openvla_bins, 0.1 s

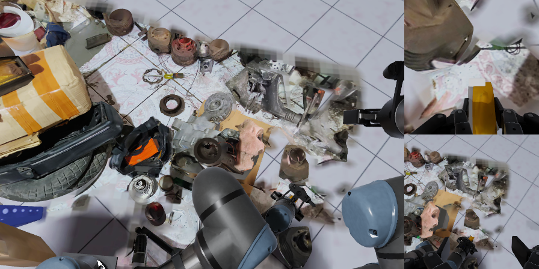R 361 -31 700, 5 0 100, 100 6 -5, 87. L 342 265 1276, 36 3 93, 71 63 -30, 38. Camera 1280, 1 -43 -90

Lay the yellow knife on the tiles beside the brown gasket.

128 128 128 128 128 128 254 128 128 127 128 128 127 1
